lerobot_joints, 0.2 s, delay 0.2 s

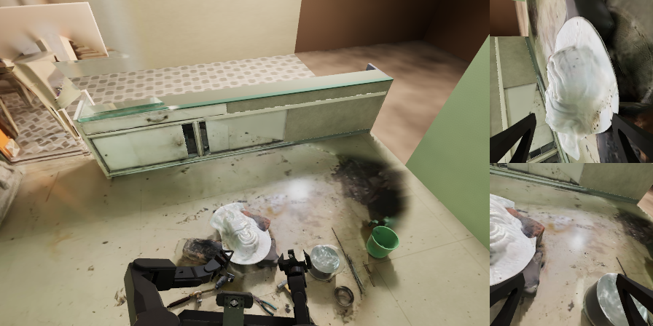R joints 4 11 3 -104 5 2 32, 446 -237 294, 93 -2 -37, 9 -96 28, 99. L joints 49 -32 -107 78 -22 16 -21, 458 77 181, 69 -55 -47, -37 29 -88, 80. Camera -108 -43 1455, 70 5 -71, 7 -100 0
{"right_j1.pos": 3.7, "right_j2.pos": 10.8, "right_j3.pos": 3.3, "right_j4.pos": -104.3, "right_j5.pos": 5.3, "right_j6.pos": 2.3, "right_j7.pos": 32.1, "right_grip.pos": 99, "left_j1.pos": 49.0, "left_j2.pos": -32.2, "left_j3.pos": -107.3, "left_j4.pos": 78.0, "left_j5.pos": -22.0, "left_j6.pos": 15.7, "left_j7.pos": -20.5, "left_grip.pos": 80}

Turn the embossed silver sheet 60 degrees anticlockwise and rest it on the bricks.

{"done": true}
